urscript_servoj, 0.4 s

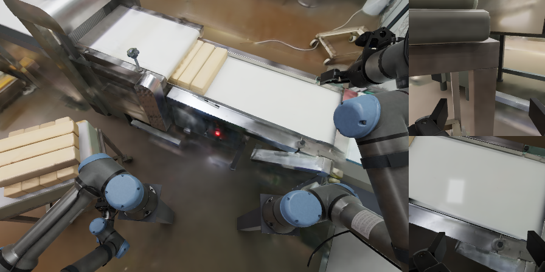R joints -73 -53 -112 -77 82 15, 368 -371 427, 49 0 -87, -1 -100 -1, 88. L joints 58 -182 -119 -48 47 172, 126 597 -321, 97 20 -13, 20 -98 1, 88. Camera -119 29 920, 46 2 -89, 9 -100 2
servoj([-1.2733, -0.9235, -1.9545, -1.3377, 1.4289, 0.2615]) # right
rq_move(0) # right
servoj([1.0091, -3.1843, -2.0702, -0.8444, 0.8169, 2.9969]) # left
rq_move(0) # left

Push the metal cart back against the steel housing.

servoj([1.0240, -2.9452, -2.0202, -1.1931, 0.8865, 3.0447]) # left
